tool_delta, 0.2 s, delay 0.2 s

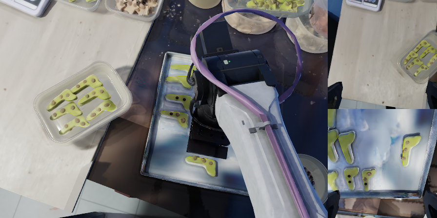R 84 614 140, 1 100 -1, -18 -1 -98, 88. L -339 428 199, 8 88 47, 98 1 -19, 90. Camera 756, 0 96 27, 100 0 0

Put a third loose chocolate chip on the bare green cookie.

R501502497500500500501 L500500500
